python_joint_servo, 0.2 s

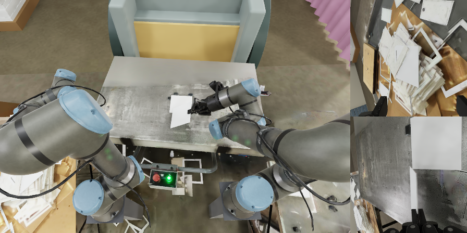R joints -68 -90 -141 -11 133 41, 378 -93 169, 8 75 -66, -11 -65 -75, 3. L joints -55 -93 -123 -73 138 -24, 271 574 167, -59 49 -64, 49 -42 -76, 88. Camera -105 -29 972, 50 1 -87, -2 -100 -2
right.servo_j([-1.184, -1.571, -2.456, -0.201, 2.326, 0.719])
right.gripper.move(0.003)
left.servo_j([-0.951, -1.628, -2.139, -1.278, 2.408, -0.415])
left.gripper.move(0.088)

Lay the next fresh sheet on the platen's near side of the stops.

right.servo_j([-1.133, -1.576, -2.488, -0.132, 2.332, 0.775])
right.gripper.move(0.000)
